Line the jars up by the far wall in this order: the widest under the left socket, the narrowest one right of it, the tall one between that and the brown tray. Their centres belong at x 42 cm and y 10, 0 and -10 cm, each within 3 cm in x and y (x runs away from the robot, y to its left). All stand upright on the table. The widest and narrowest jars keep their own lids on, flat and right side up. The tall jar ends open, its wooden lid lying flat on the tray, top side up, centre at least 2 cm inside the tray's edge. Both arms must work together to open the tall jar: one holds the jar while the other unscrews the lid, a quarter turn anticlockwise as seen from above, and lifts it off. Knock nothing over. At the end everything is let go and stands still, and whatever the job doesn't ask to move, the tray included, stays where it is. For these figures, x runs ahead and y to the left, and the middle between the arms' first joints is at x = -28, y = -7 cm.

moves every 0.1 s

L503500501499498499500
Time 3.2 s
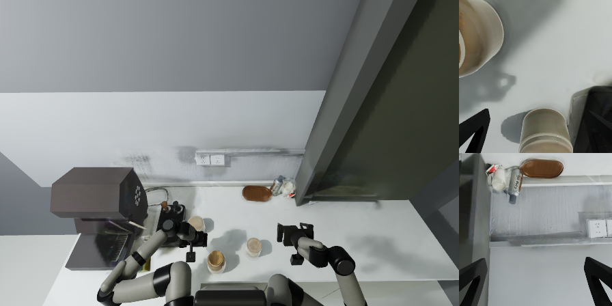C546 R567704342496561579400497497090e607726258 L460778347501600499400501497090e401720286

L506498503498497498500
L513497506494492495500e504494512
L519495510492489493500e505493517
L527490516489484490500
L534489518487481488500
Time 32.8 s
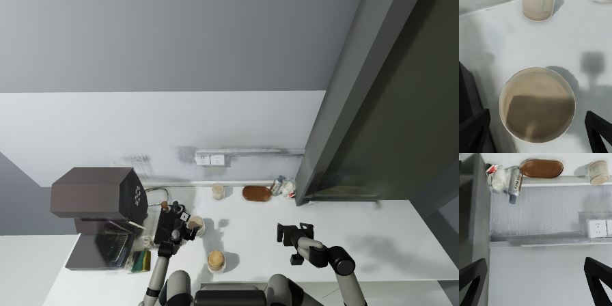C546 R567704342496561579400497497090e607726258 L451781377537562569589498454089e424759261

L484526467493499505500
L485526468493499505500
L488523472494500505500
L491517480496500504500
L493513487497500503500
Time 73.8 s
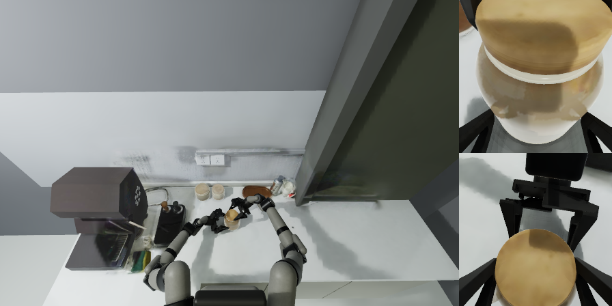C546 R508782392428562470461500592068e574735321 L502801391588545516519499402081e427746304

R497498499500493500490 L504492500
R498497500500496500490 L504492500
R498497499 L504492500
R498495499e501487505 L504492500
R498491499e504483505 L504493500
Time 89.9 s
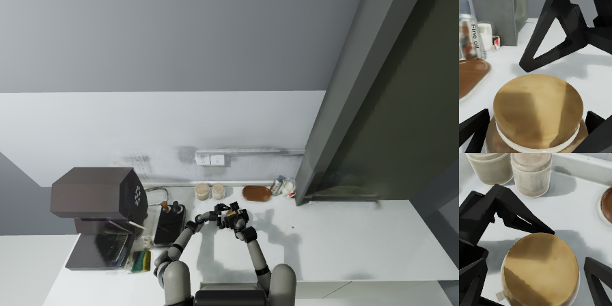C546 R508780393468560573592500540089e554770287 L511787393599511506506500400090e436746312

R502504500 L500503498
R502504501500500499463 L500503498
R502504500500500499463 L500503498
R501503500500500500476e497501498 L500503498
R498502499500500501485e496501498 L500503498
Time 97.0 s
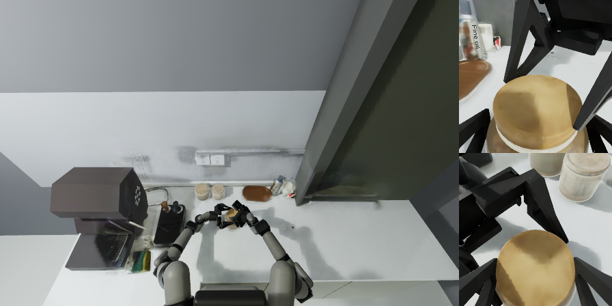C546 R509782394436561547559500581068e580755296 L511786393599512507506501400089e436746311

R499501499500487500490 L500503498
R499500499500485500490 L500504498
R499499500501483500490 L501504498
R499501499500482499490 L501504498
R499500499501483499490 L500504498
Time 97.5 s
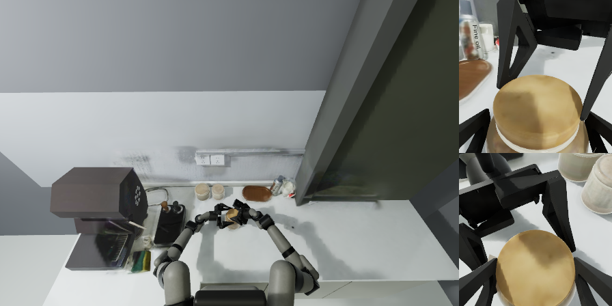C546 R509782393426561528535500594068e585748301 L511786393599512507507501400089e436746311

R500499500501483499490 L500504497
R500499500501483500490 L501503498
R500501499500483499490 L501504497
R500499500501483499490 L500504498
R500499500501483500490 L500504498
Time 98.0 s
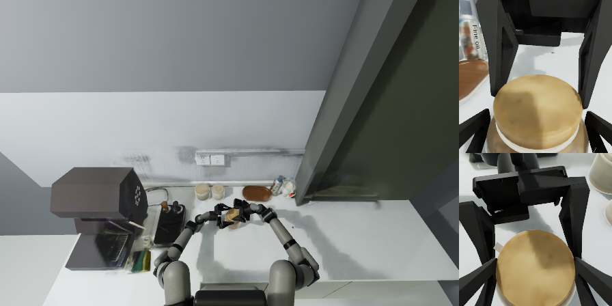C546 R509782393421561506507499600068e585742308 L511786393599512507507501400089e436746311

R500499501501483500490 L500504498
R499499501501484499490 L500504498
R499500500501485499490 L500504498
R499499501501488500490 L500504498
R499499501501491500490 L500504498
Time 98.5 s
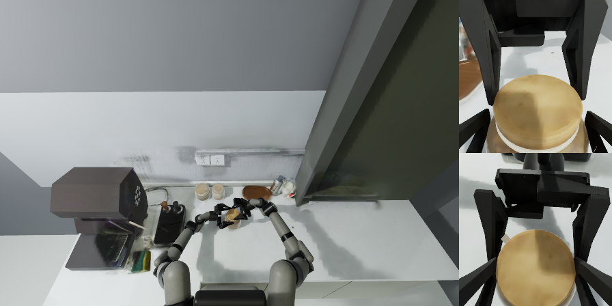C546 R509782393422561486482500598068e581739315 L511786393599512507507501400089e436746311

R499499501501494500490 L500504498
R499499501501495500490e498491507 L500504498
R499496501501497500490e501490506 L500504498
R500496500 L500504498
R500491501 L500504498
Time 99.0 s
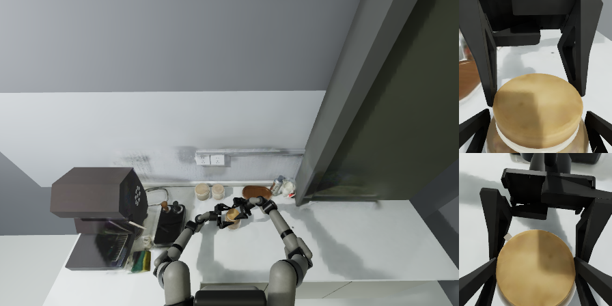C546 R509781393423562482477500597068e580736317 L511786393599512507507501400089e436746311

R499487501 L500504498
R498483500 L500504498
R499481499 L500504498
R500479500e509484503 L500504498
R503479502e509482503 L500504498
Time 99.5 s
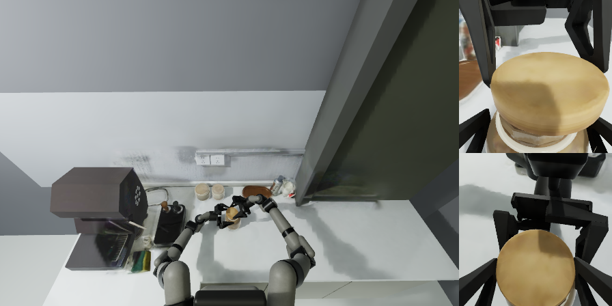C546 R508774391423560480475501597068e582733317 L511786393599512507506501400089e436746311

R504483505 L500504498
R503488505 L500504498
R502494504 L500504498
R502496503 L500504498
R502497503 L500504498
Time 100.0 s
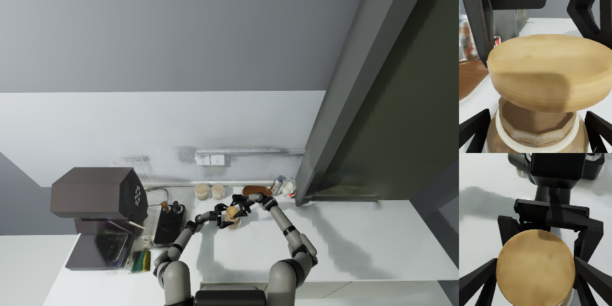C546 R508771391423561480475501597068e583730318 L511786393599512507506501400089e436746311

R502497503 L500504498
R502497504 L500504498
R502497504 L500504498
R502497504 L500504498
R502497503 L500504498
R502497503 L500504498
R502498503 L500504498
R501498503 L500504498
R501498503 L500504498
R501498503 L500504498
R503498506501503500490 L500504498
R505498508501504500490 L500504498
R509500513501508500490 L500504498498501500509
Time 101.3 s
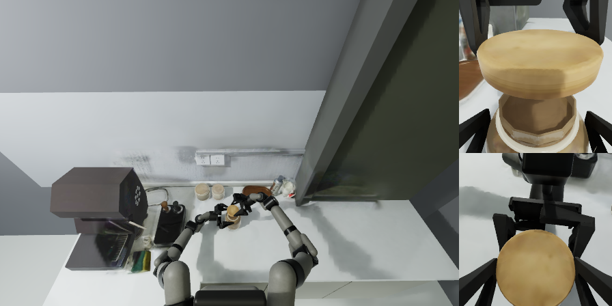C546 R509770394423561484479500598068e584730318 L511786393599512507506501400089e436746311

R513502517500511500490 L500504498
R519504524500516500490 L500503498498500501500
R523505529500519500490 L500502498499500502500
R530510534499523500490 L500501498498500505500
R534514538498526500490 L500499499498501507500
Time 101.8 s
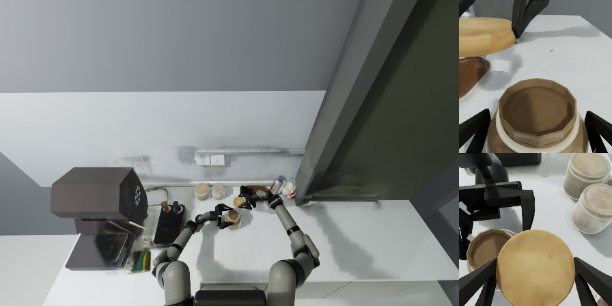C546 R518770407421561506506498600068e585730317 L511786392599514506506501400088e435745311

R538518541499529500490 L499496500498501509500
R538521541499530500490 L499493502499500510500
R535524538499529501490 L499491503500500510500
R534525535499529501490 L500489504500500508500
R529525530499529501490 L500489505500500505514
